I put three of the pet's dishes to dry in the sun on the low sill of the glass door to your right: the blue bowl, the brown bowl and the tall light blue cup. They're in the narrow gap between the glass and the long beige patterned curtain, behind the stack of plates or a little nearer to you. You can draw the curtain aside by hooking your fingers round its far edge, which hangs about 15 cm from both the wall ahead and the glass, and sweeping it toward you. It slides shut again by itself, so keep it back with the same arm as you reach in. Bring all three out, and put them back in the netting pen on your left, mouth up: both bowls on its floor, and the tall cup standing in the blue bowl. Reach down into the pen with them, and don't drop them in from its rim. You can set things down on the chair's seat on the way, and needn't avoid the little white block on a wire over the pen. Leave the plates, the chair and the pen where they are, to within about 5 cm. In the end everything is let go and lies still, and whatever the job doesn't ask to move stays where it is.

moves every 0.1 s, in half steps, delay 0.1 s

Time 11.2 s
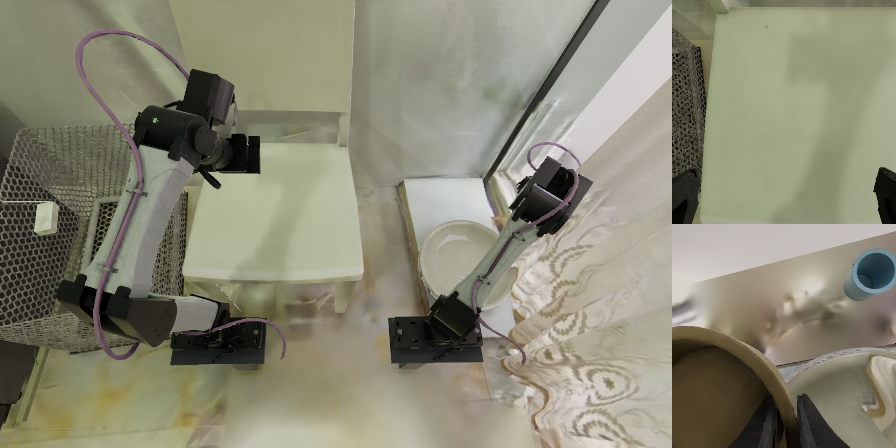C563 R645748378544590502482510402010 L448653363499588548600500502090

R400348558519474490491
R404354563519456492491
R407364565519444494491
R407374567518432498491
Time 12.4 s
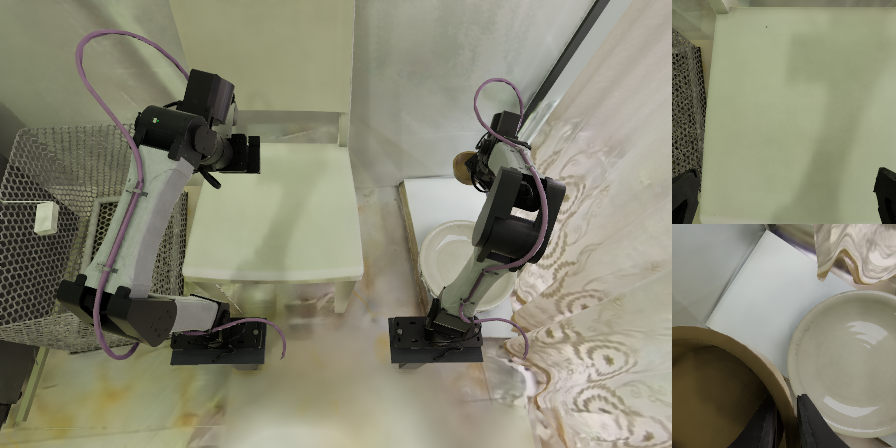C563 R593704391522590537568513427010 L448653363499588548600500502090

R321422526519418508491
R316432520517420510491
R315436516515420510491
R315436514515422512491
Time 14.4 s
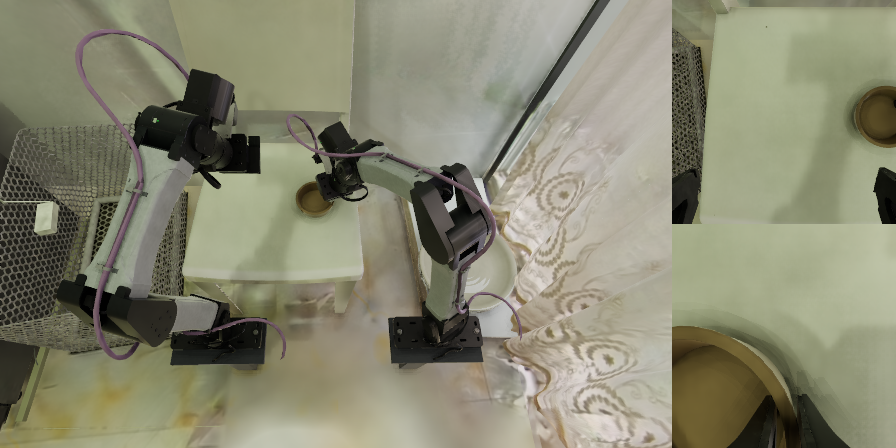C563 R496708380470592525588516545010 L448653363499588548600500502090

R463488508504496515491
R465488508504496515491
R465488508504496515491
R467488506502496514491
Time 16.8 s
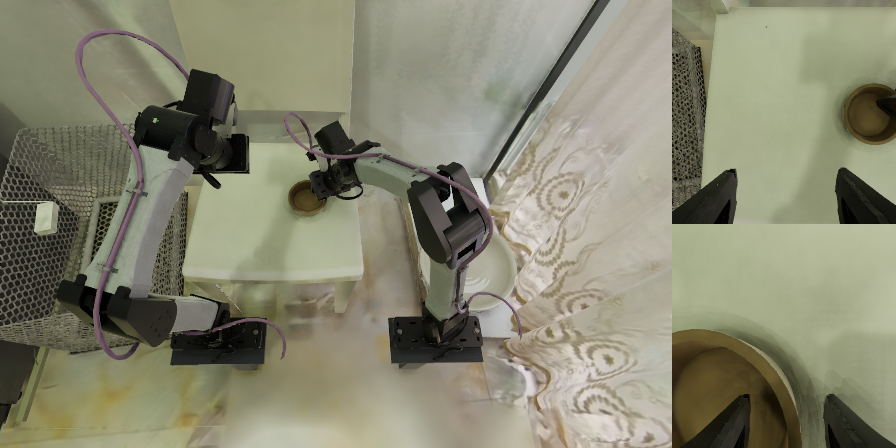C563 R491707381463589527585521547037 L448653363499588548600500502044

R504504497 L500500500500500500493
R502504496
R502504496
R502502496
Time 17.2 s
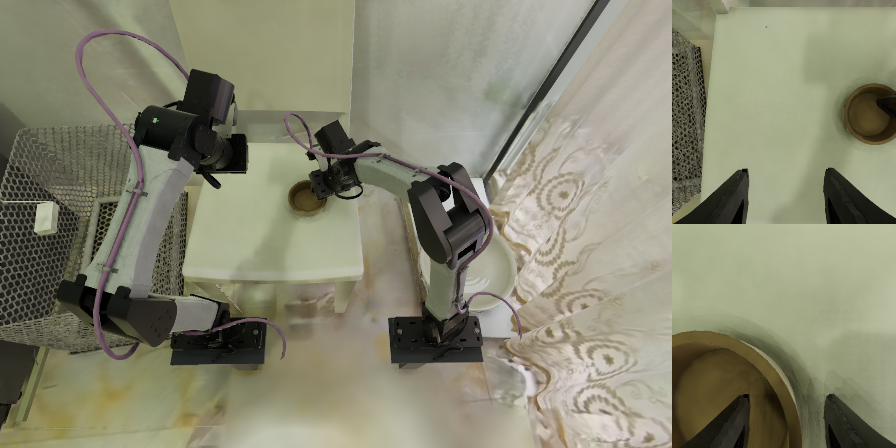C563 R491707381463589526585521547037 L448653363499588548600500502038

R504484497
R504466497
R508428497
R512400499502502500500
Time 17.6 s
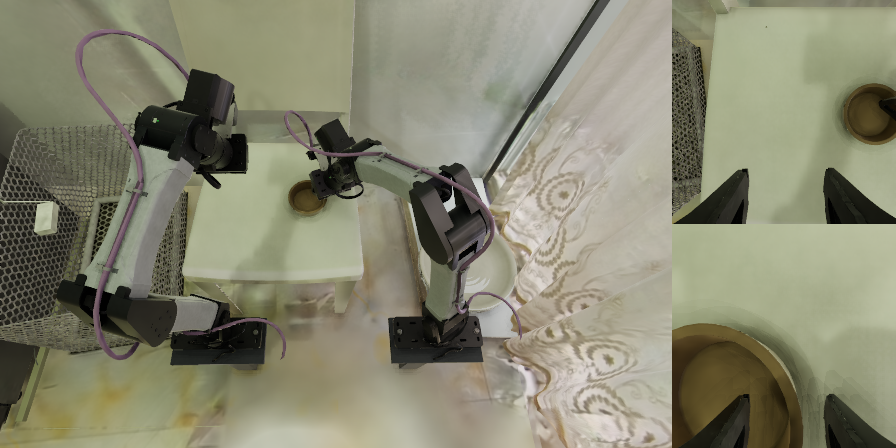C563 R491703380463589526585521547037 L448653363499588548600500502038

R556402517509514495500
R601420532515528492500
R643464550518542486500
R661494564522548483500
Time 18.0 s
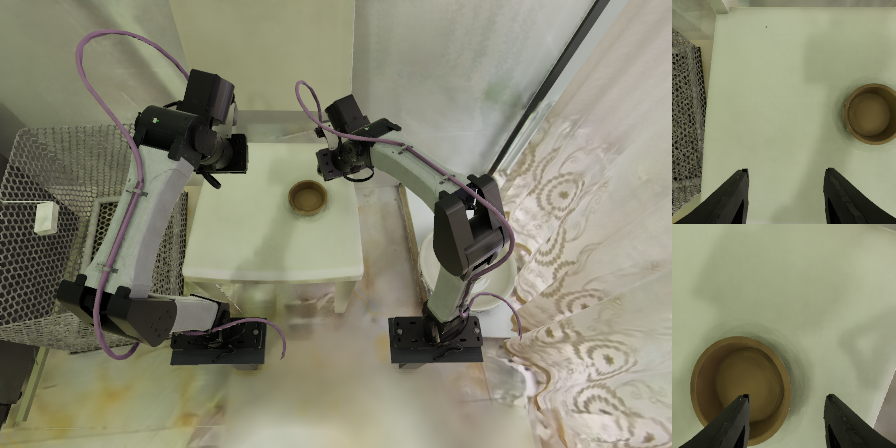C563 R501685386464585538589520540037 L448653363499588548600500502038

R663516568523552481500
R660516578526552481500
R657504586532552482500 L507512505496506500500
R658494590536552484500 L515522512492512497500
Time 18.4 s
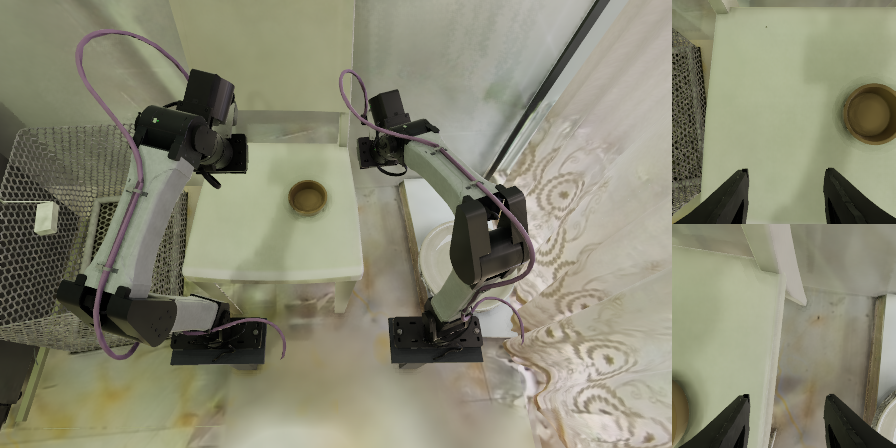C563 R527686396483583553598510516037 L449653363500588548600500501038

R658490590538552485500 L531546524485524494500
R660492588540554483500 L544568534479534493500
R661502584539552481500 L557590543471546490500
R663514580537552480500 L569598549469554488500
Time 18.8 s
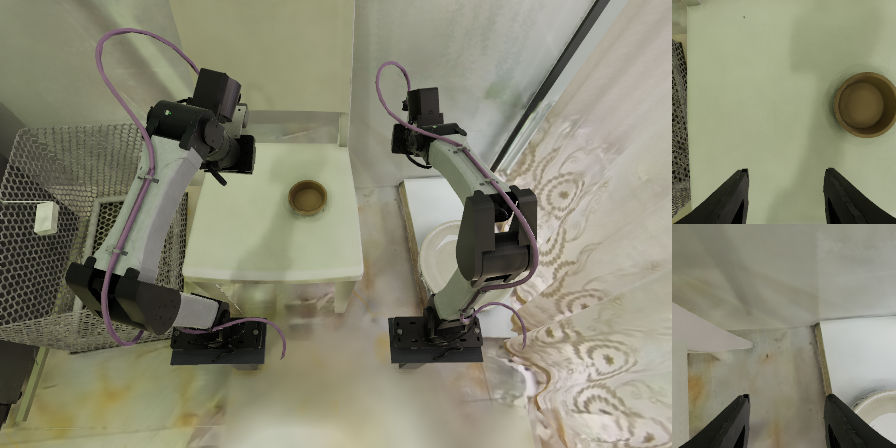C563 R551684407504573568600503491037 L454661367507592538599497489038

R666534577533550480500 L569594549469556486500
R666550573531548480500 L567588544472556484500
R665554567531548478500 L558566537478550485500
R665550567531546476500 L552548535486544486500
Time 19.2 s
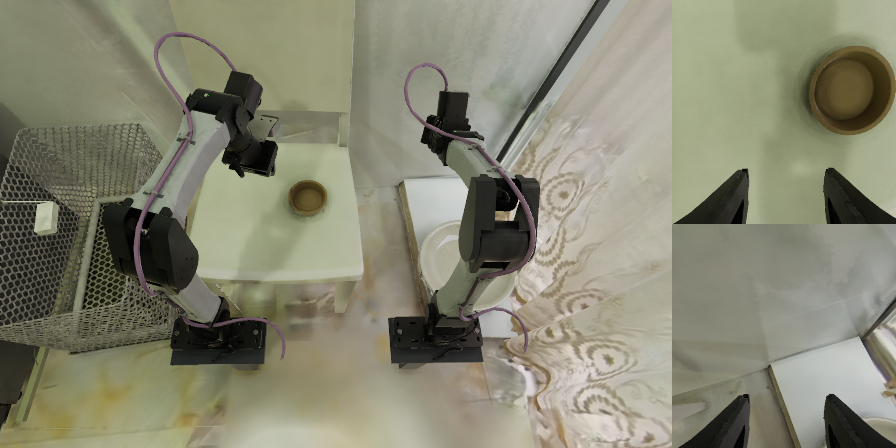C563 R577689418527562574594499467037 L463678374519597516593487466038

R665546565533546476500 L539528525492534487500
R668542563533546476500 L532520516493526489500
R668532563535546474500 L521510507495518491500
R669518567540546473500 L514502502497512494500
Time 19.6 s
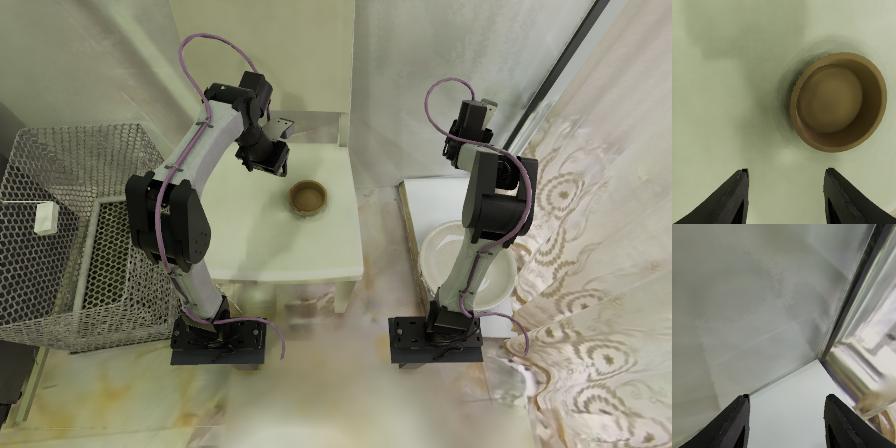C563 R601700426548551571584496447037 L467683378525596509587482455038

R670514561540548473500 L510498499497508496500
R671518553535548474500 L508496499498506498500
R673522537529546477500 L506498499
R674524523525546479500 L504502497
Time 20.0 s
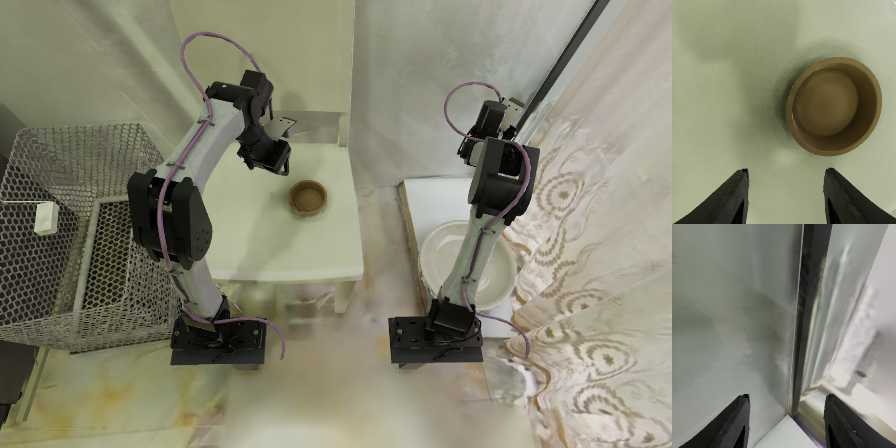C563 R627704437567534566571498429037 L468683378526596509586481452038

R677524504516544482500 L504502497
R676528493512542485500 L504502497
R673534483505540489500 L502500496
R670544476499540490500 L500500496
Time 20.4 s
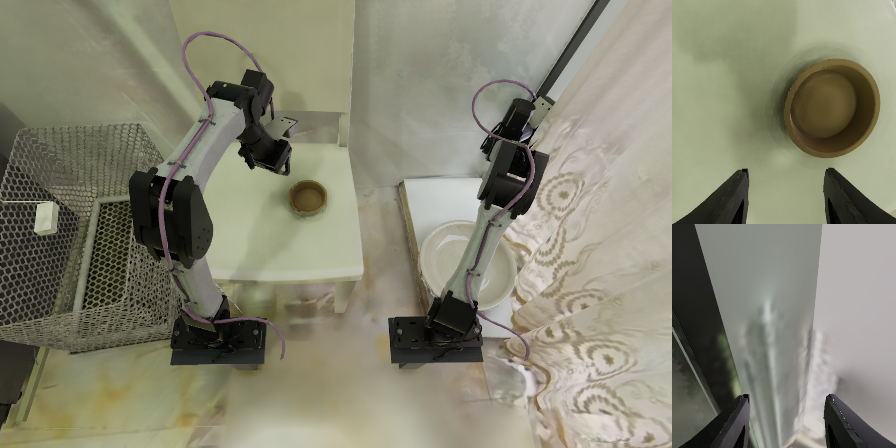C563 R656702440581521555555503417037 L469683378527596509585480452038

R642568441492548501500
R618590408486558512500
R569606367483566526500
R535606347484570532500
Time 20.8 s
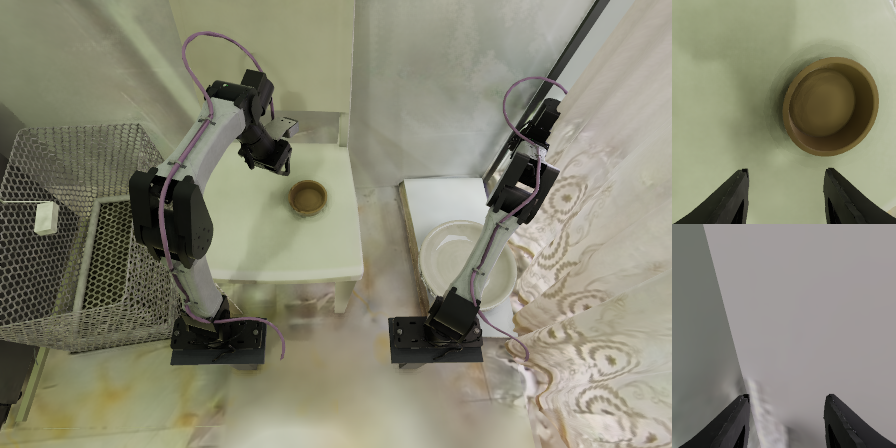C563 R677705431591522534534503406037 L469683378527596508585480452038

R509620330485570540500
R497610324489568543500
R498596333496564546500
R497598340502558549500
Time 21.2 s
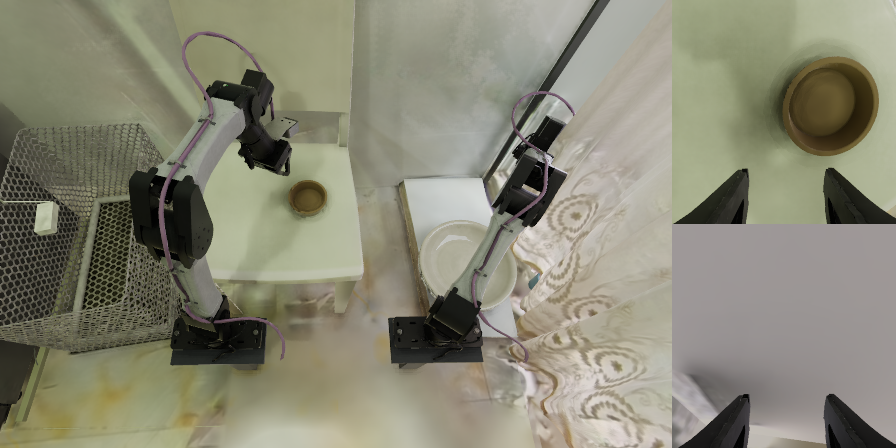C563 R677724409589545505506499400037 L469683378527596508585480452038

R491616344502548551500
R482632351504538553500
R471638355504524553500
R470632365506516549500
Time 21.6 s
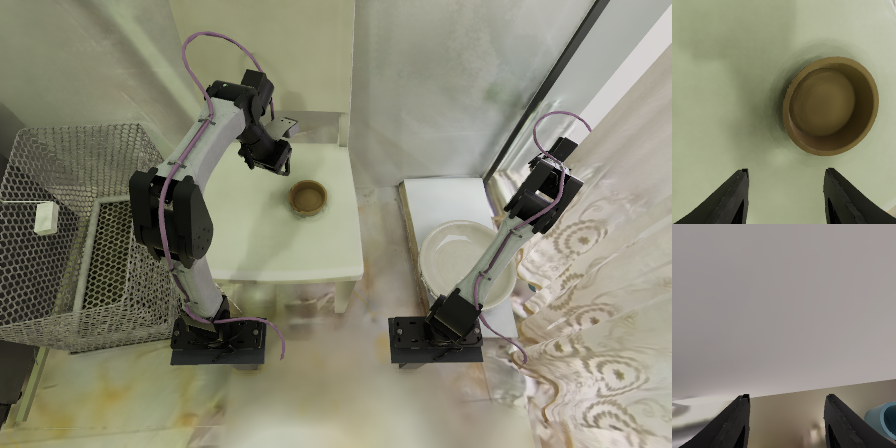C563 R677742386573567488486498401037 L469683378527596508585480452038

R474618370509508543500
R483602375514504534500
R491580372518502520500
R500562369517498510500
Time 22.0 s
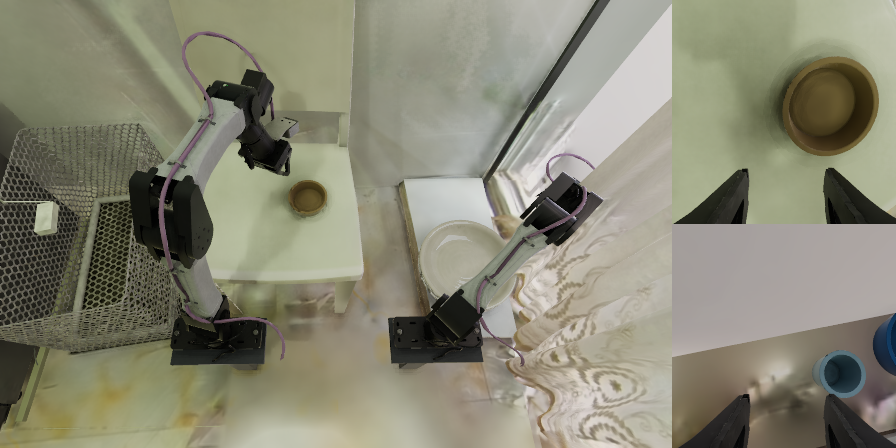C563 R672762361554583486480496402037 L469683378527596508585480452038

R510542366516496498500
R520526365518494488500
R527518364516494482500
R529514364515492478500
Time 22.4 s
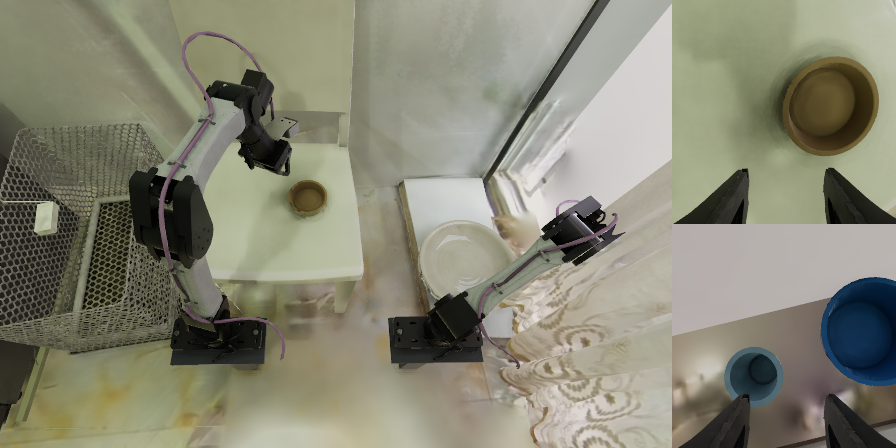C563 R671770335550586490477502403037 L469683378527596508585480452038

R529512375513492475500
R526510384511490477500
R524508406509490479500
R514516421506490485500
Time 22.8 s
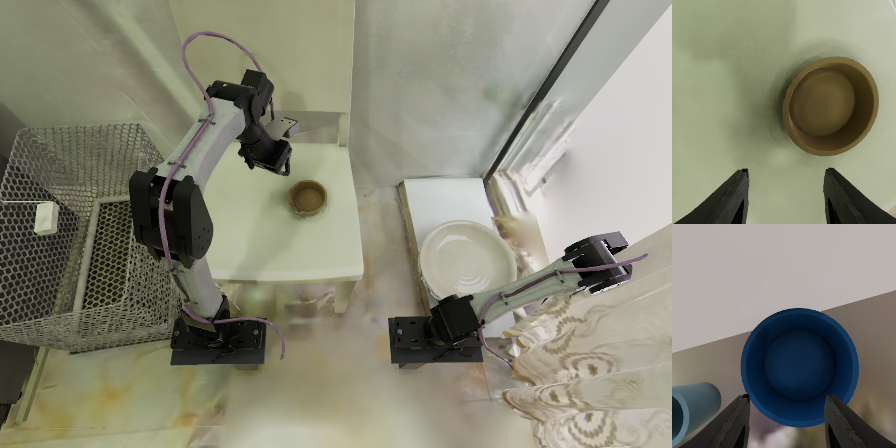C563 R675771314558581496477512403037 L469683378527596508585480452038

R499524443503490490500
R485532456502490496500
R475538475500492502500
R471538486498494504500
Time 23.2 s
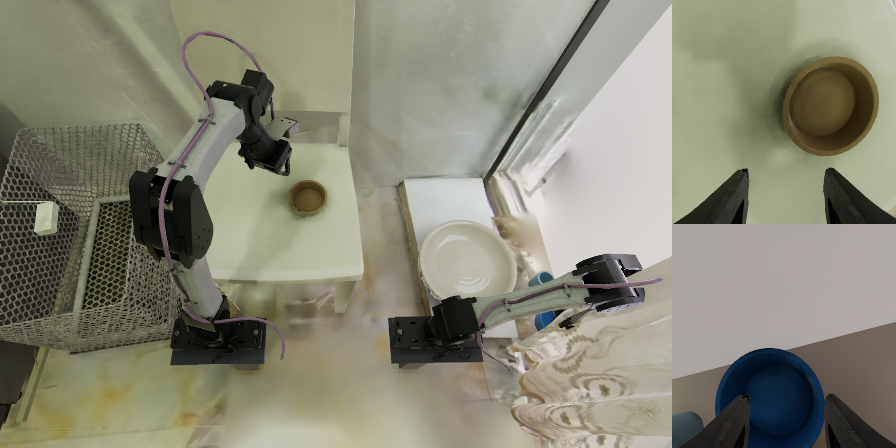C563 R679770306563578500480516403037 L469683378527596508585480452038

R472536495498494504500
R470534494497496506500
R468536494495498505500
R467538492495500507500
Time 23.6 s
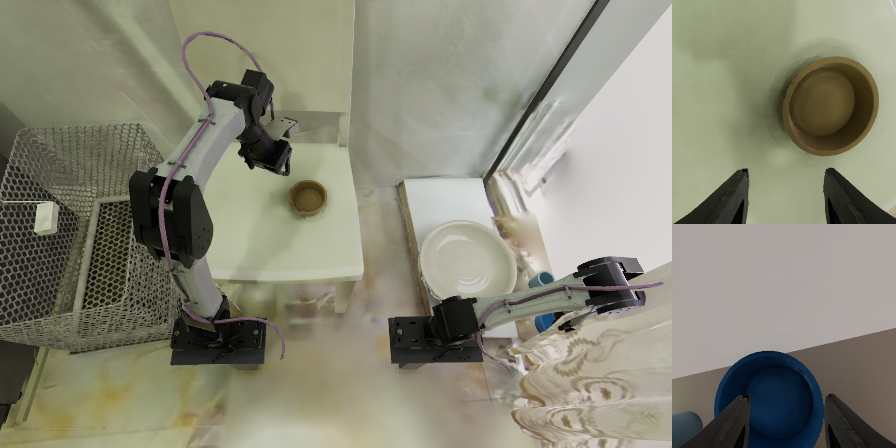C563 R679770306564577502482517403037 L469683378527596508585480452038

R471534490495500507500
R483518494
R497502496
R504496497
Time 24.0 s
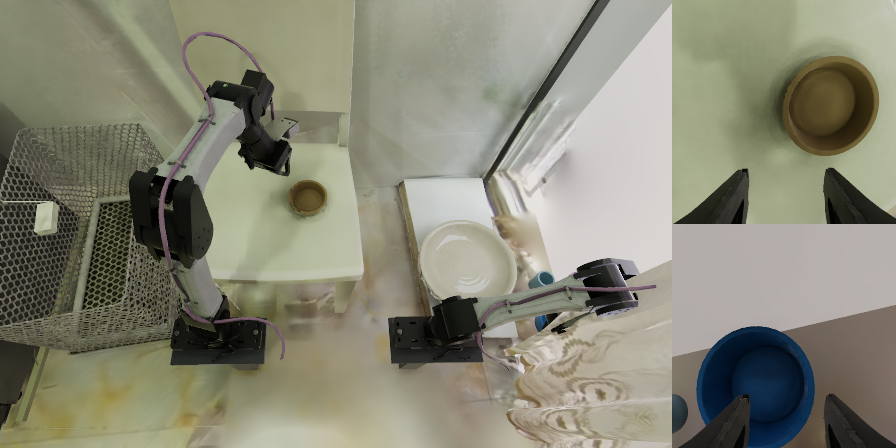C563 R675775306561579501482515403037 L469683378527596508585480452038

R504496497
R502498496
hold
hold
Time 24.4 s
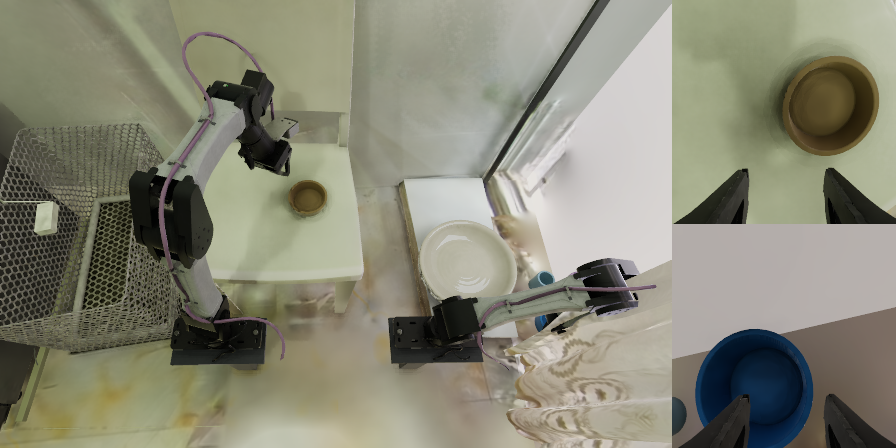C563 R675775305561579500482514403037 L469683378527596508585480452038

hold
hold
R502516498 L506512503
R502534496 L514526504
R505560493 L525554507500502500500
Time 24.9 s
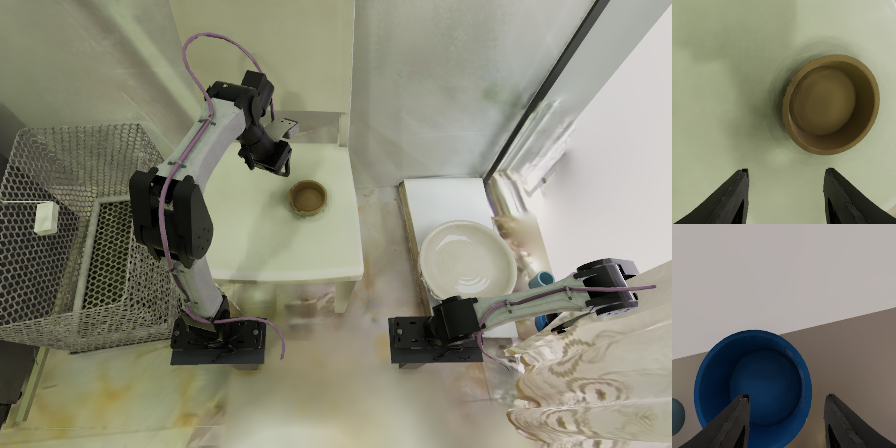C563 R675776305562579500482514403037 L469685377527596507585480452038

R503578490 L537572513500504498500
R505578491 L534586516
R509574493 L530588522504502499500
R503572494 L519576523506500497500
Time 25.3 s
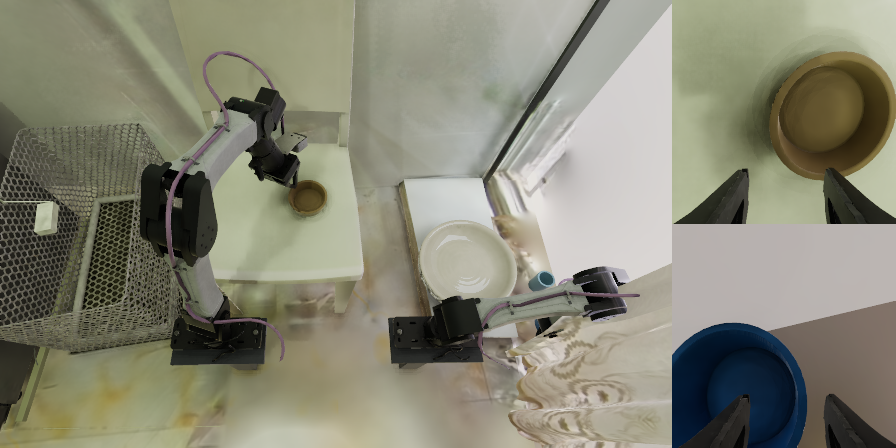C563 R677788304563578500482514403037 L473697376526596503584479450038

R497576496 L515564524508500497500
R491566495 L511550524508498497500
R486560496503500506500 L510540519506498497500
R484542498503500506500 L510524517
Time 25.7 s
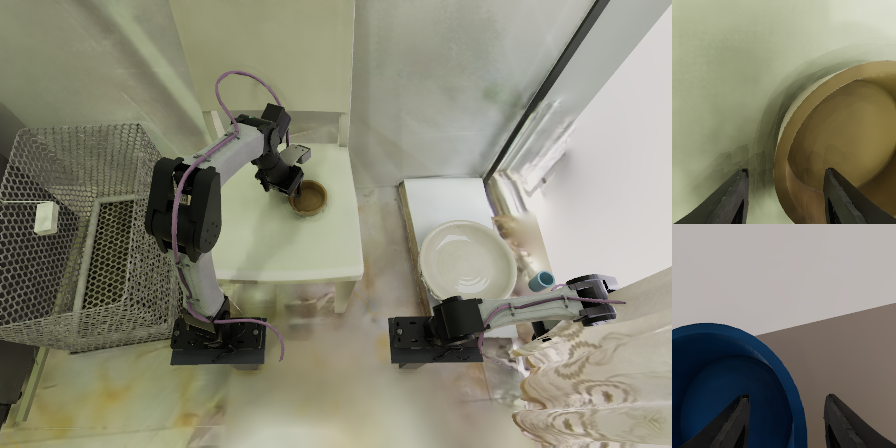C563 R679796304564577500482514403037 L474706377527596504584479449038

R482530498503500506500 L508514513
R482520498503500506500 L507506511
R482518498503500506500 L505506507
R482518498503500506500 L504506502
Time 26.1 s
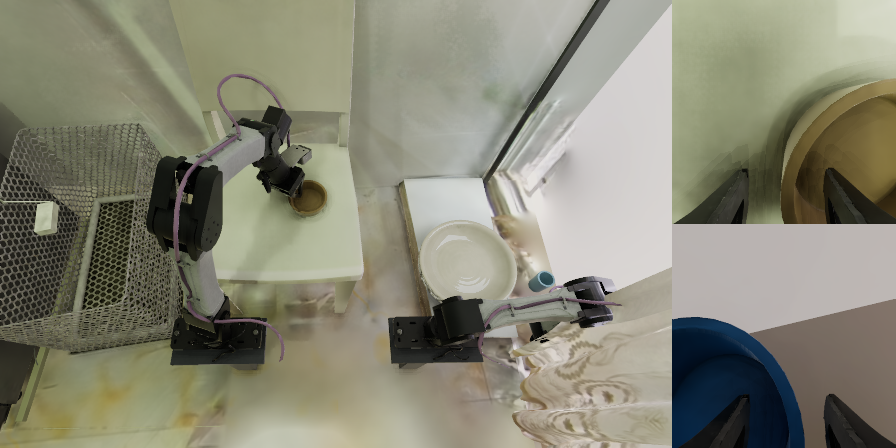C563 R679798304564577500482514403038 L474707379527596506583480449038

R482518498503500506500 L504506502
R484516498503500506500 L504506500
R484514500501500506500 L502504500
R486512500501500506500
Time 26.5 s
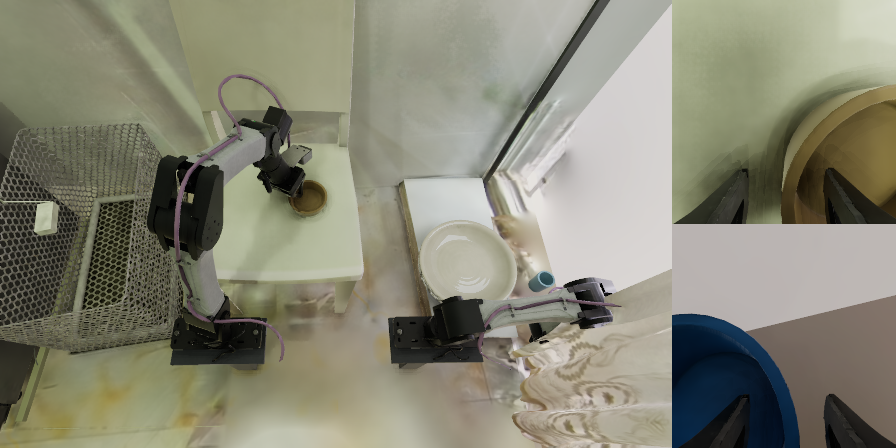C563 R678799303564577500482515403038 L475708379527596506584479449038

R488510501
R488510501
R490508499
R492506499
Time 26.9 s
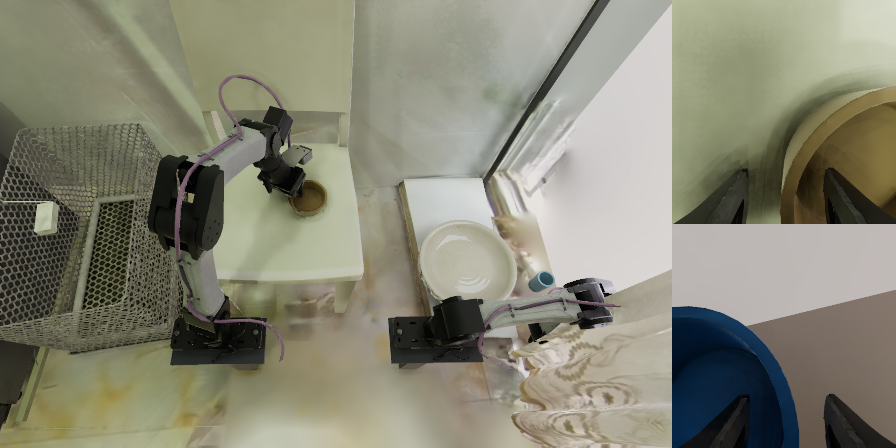C563 R677799304563578501482515403038 L475708379527596506584479449038

R494506499
R494504499
R496504500
R496504500
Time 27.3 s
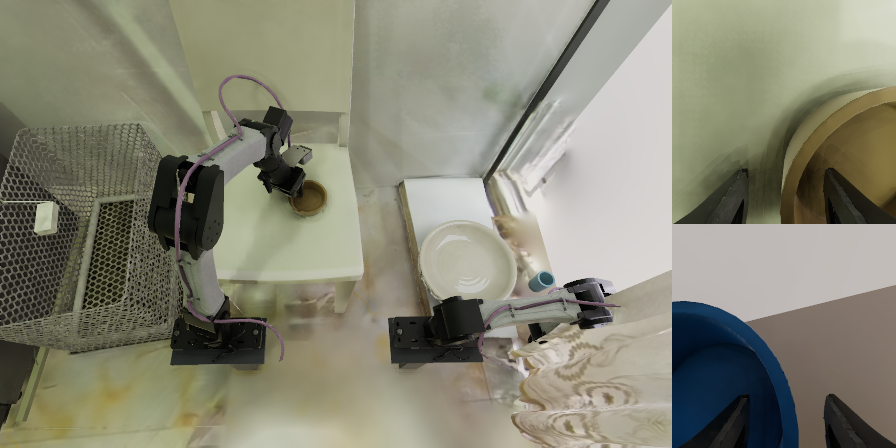C563 R677800304562578501482515403038 L475708379527596506584479449038

hold
hold
hold
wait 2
R498500500498500500463 L500500500500500500462
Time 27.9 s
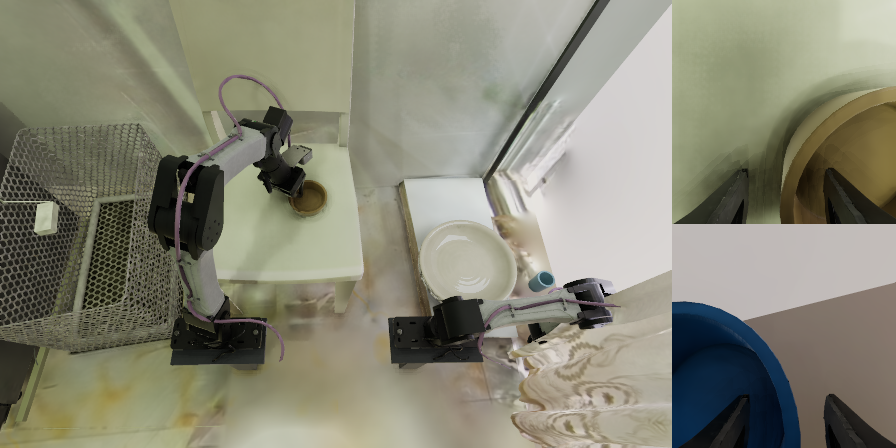C563 R677800304562578501482515403038 L475708379527596506584479449038

R498500500498500500463 L500500500500500500462
R498500498498500500483 L500500500500500500484
R496502498498500502489 L498500500500500502492
R496502498498500502488 L498500500500500502492
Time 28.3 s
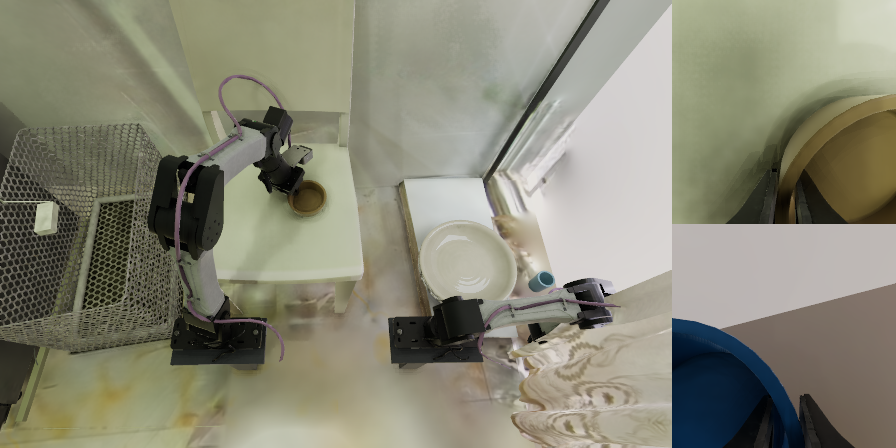C563 R677800304563578501481516403012 L475708379528596506584479449008

R496502500498498502488 L498500502500500502492
R496502498
hold
hold
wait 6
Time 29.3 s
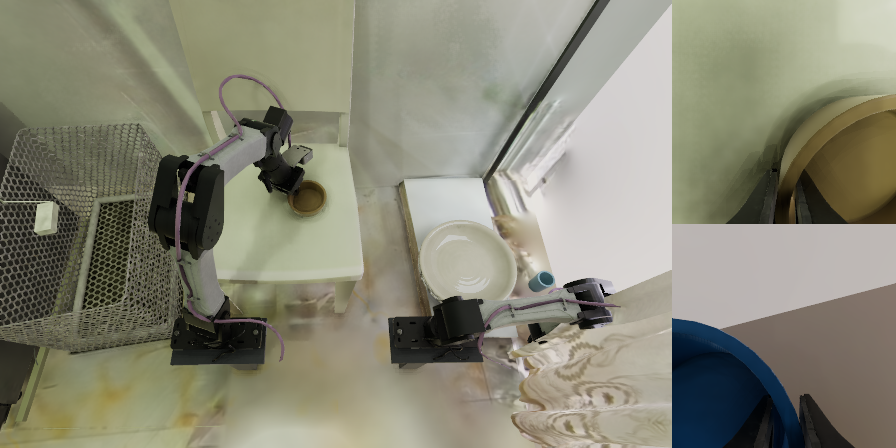C563 R677800304563578501481516403012 L475708379528596506584478449008

hold
R498482500 L500482500
R496462500 L500464500
R498422500 L490430499502498500492
R498384498 L482400496500494498492
R519342523501502494490 L437400484500482496492
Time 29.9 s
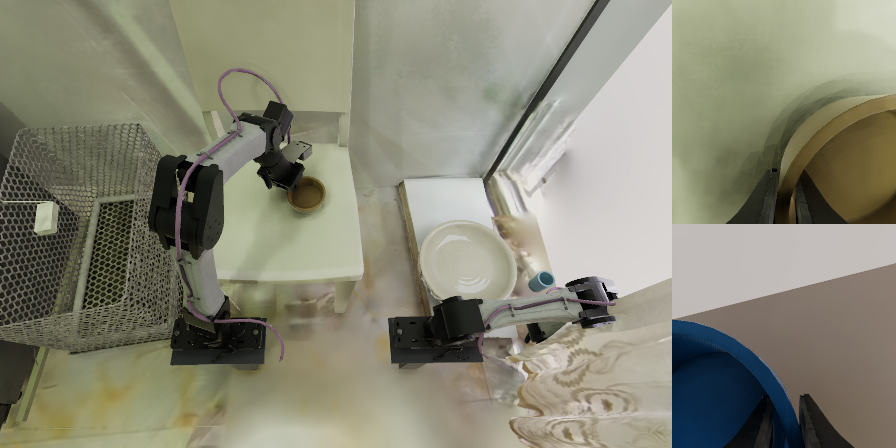C563 R666798302553585499481511402012 L475703381526596506584481450008

R564302550503502476490 L392406475500468496492
R590314606506504466490 L349426465500456496492
R586348654508504465490 L340446460500452496492
R561394679509506473490 L344466457499454496492
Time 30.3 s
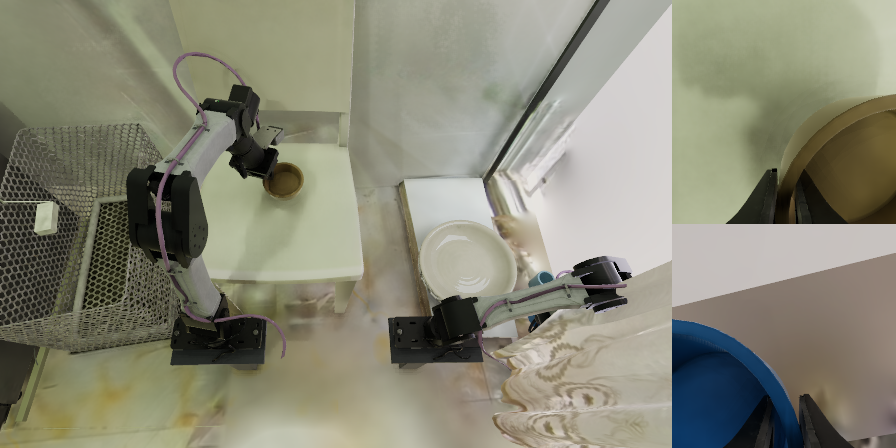C563 R668779313555584498483508402012 L453692380524596513593481469008

R540416680511508479490 L350474459499456496492
R545412673511514479490 L353474464500458496492
R555402674513518475490 L355472464504458497492
R559396680515518476490 L358470462504460497492
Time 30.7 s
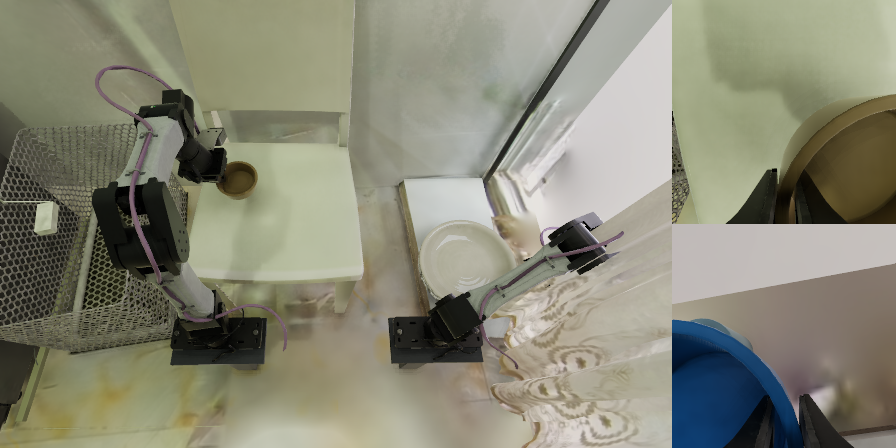C563 R665777339553585497485506401012 L426691376519597517598481498008

R550398683515518478490 L357470464506460497492
R532400679515516480490 L359472465506460497492
R515406671512516483490 L359476469508460497492
R471400636509516489490 L361490467506460497492
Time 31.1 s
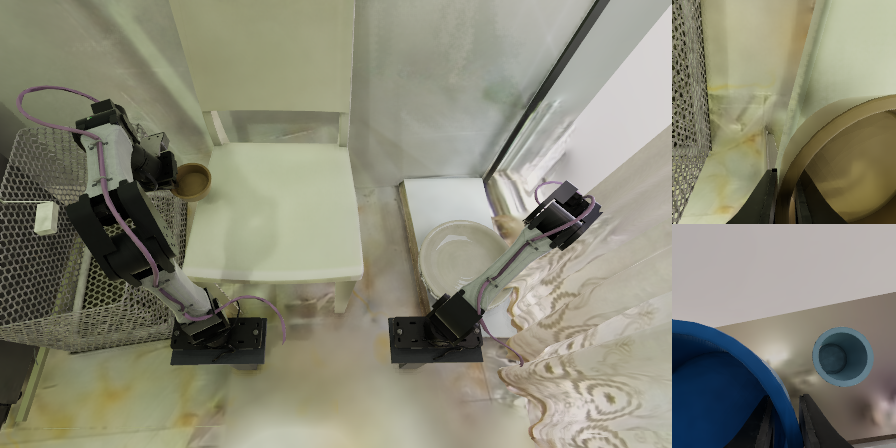C563 R668766369559581498484510402012 L399689370512597523595482524008

R437390603507516493490 L361500463505458495492
R408370559507514493490 L363502463505458495492
R408332545514514488490 L361500465506458497492
R416302546521506480490 L361498467508456497492
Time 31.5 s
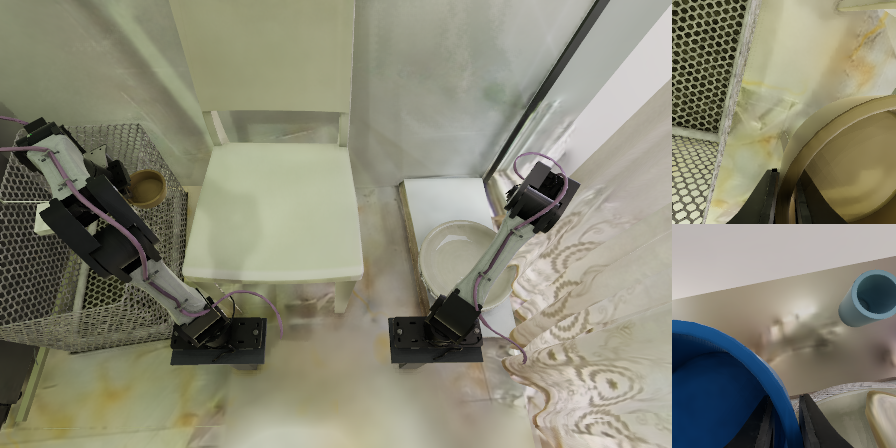C563 R648760376553584491483500401012 L373691363507597524586482548008

R422294557527500477490 L361498467508456497492
R420308563529480479490 L371498470506456497492
R412324564526462485490 L383498472506458497492
R413338566524446487490 L406496474506464497492
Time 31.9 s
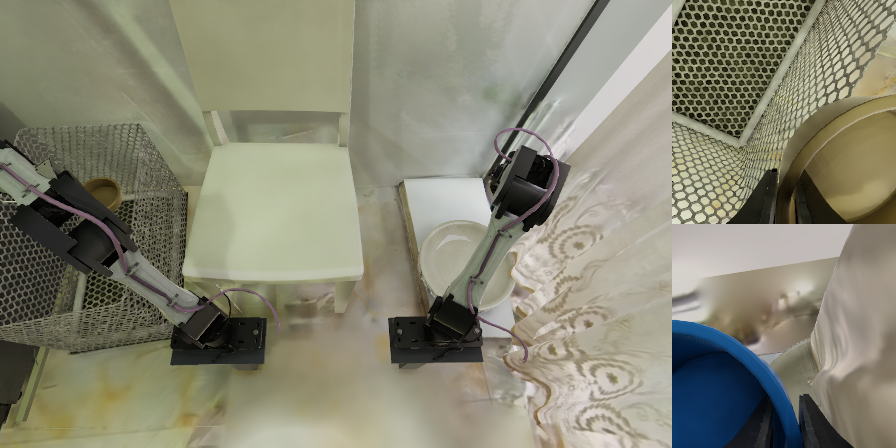C563 R631738380557582498492503400012 L349694357500596527572482567008

R416342574523436491490 L424494477504468497492
R417346583527428493490 L446492483504476497492
R413346588527424495490 L461490487504482497492
R413354584527426497490 L483490492502488496492
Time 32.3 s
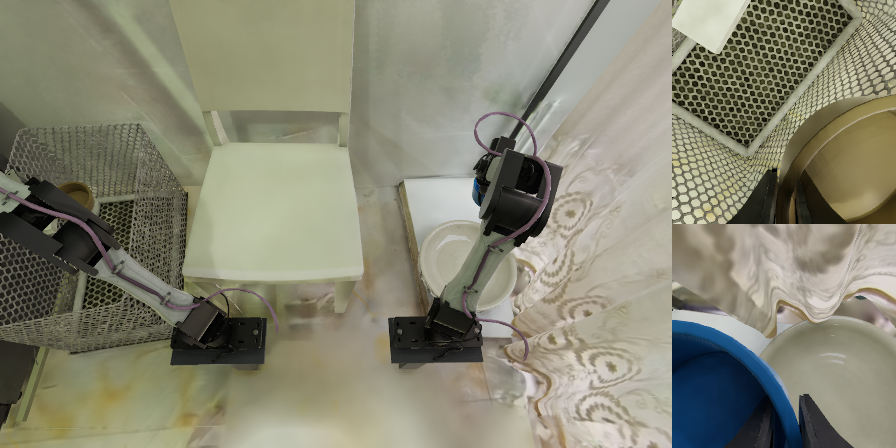C563 R616722384554583517525504403012 L337695354496596527563481575008

R414358580527428497490 L497488496502492496492
R425374569524438499490 L504488499504494497492
R432386560522446499490 L504488499504496497492
R449400554522458499490 L504488500
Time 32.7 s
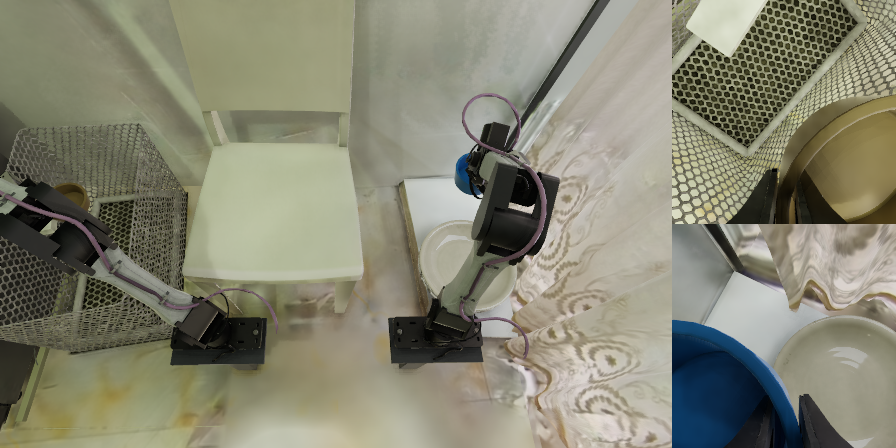C563 R604711390544584533553506415012 L336695353496596526561481577008

R459406551524466499490 L504488500
R476410551529476497490 L502488500
R486410551532484498490 L502488502
R494412552533490496490 L502490502
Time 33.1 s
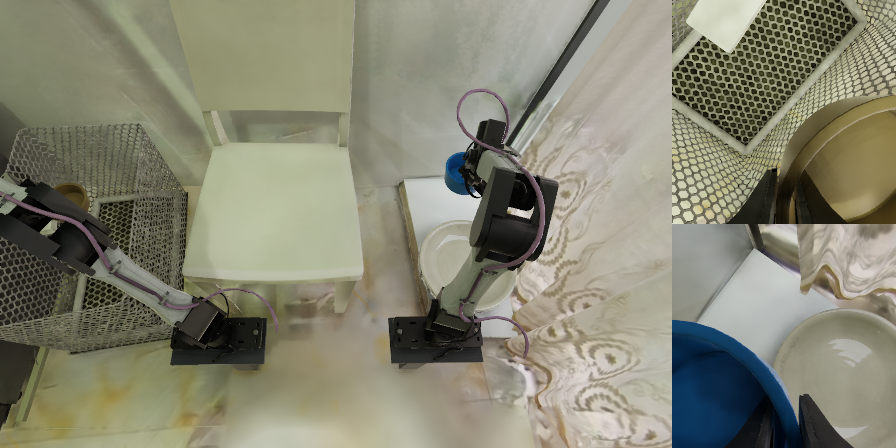C563 R600710390538586535563504422012 L336695353497596527560480578008

R496414552535494496490 L501490504
R496414550535494496490 L501492504
R498414552535494496490 L500492502
R498420548533496496490 L500494500
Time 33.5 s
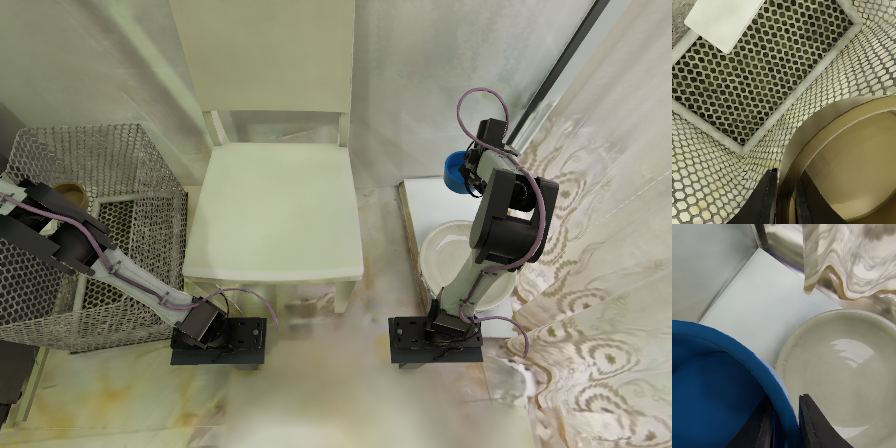C563 R599707391537585538564507423012 L337694353497596528560479577008

R501438542527498497490 L500496500
R503464529516498498490 L500496500
R503488512506500499490 L500496500
L500496500
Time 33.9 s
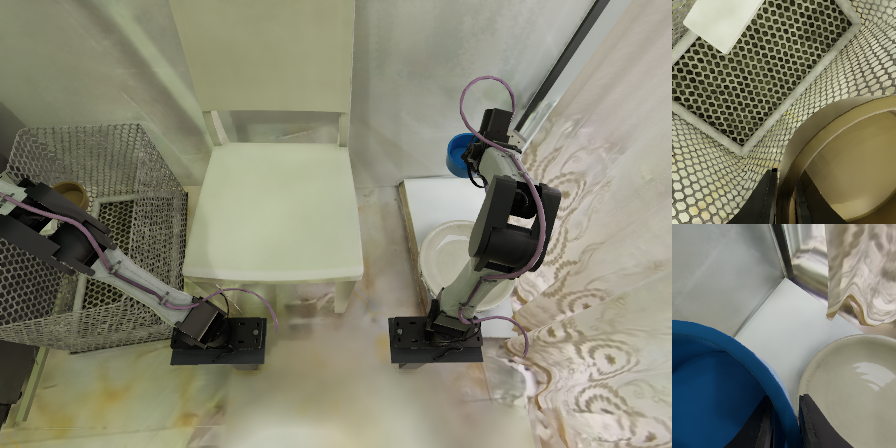C563 R599699396538579549565514426012 L337694353498596528560479577008

L500496500
L500496500
L500496500
L500496500
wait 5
R484498498500494500490 L498514502
R466494498500486500490 L498534502
R428486495500470500490 L498572504
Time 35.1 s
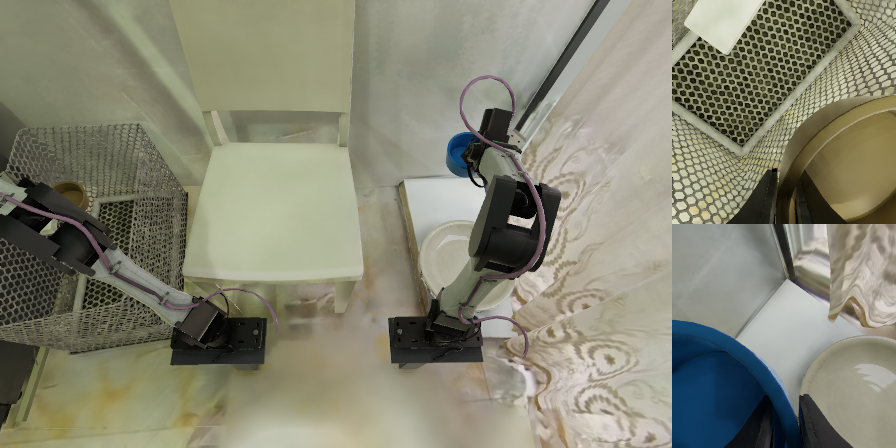C563 R598699397537579549566514427012 L337695353497596528560479577008

R399478490500458500490 L493602507
R363472483498444502490 L489632511
R345472481496434501490 L482652514
R333476478494428503490 L482676516
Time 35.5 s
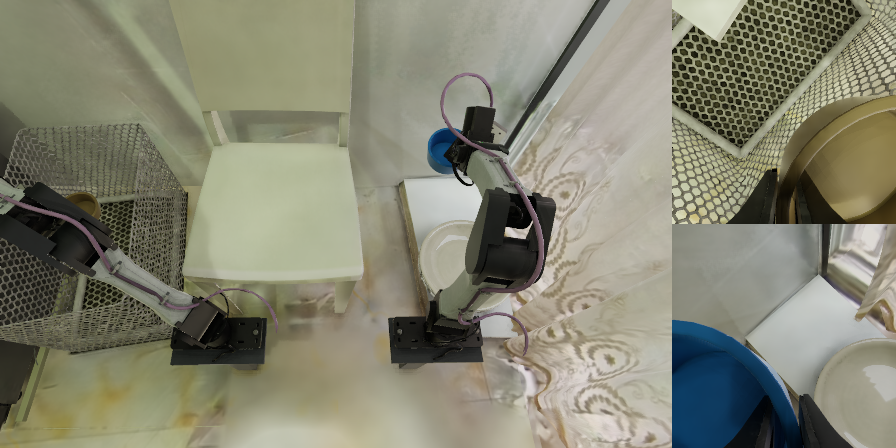C563 R579692398525576559582515445012 L338709353498596528559479578008

R330482471492426503490 L482694514
R330488469490426503490 L486704512
R331488467490426501490 L489702511
R331492465490428501490 L489696511
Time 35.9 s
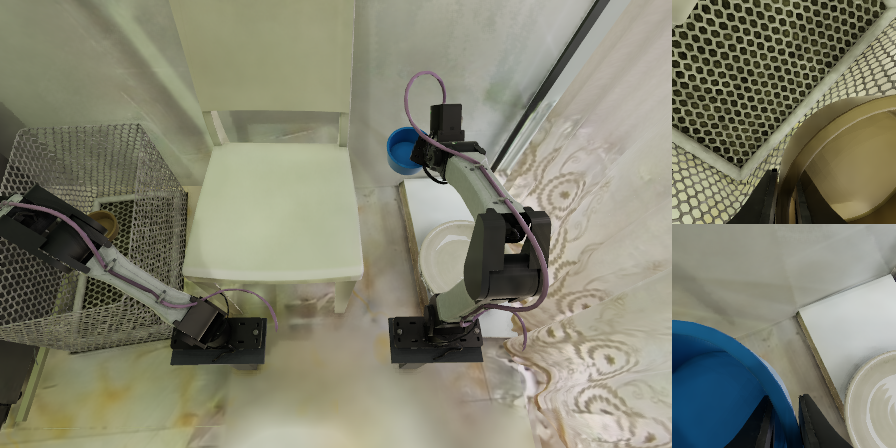C563 R552688395502578563597515479012 L337736353499596527559479578008

R331488465492430501490 L491694509
R333496461492434501490 L495696505
R336512458488436501490 L504698502
R338530454484440498490 L506696501
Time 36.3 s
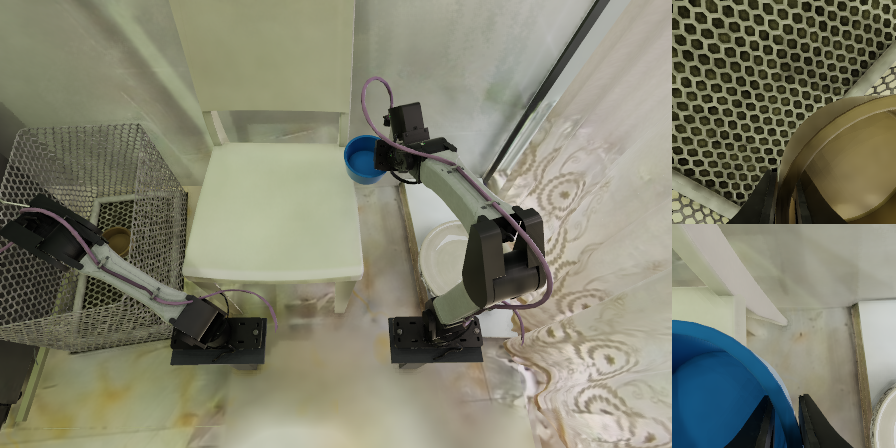C563 R525684391481578560598514514012 L336762354498596528560479577008

R341542452482440498490 L501688504
R356552454482448498490 L497670506
R374558458486454498490 L500656504
R415572469488468499490 L508634501
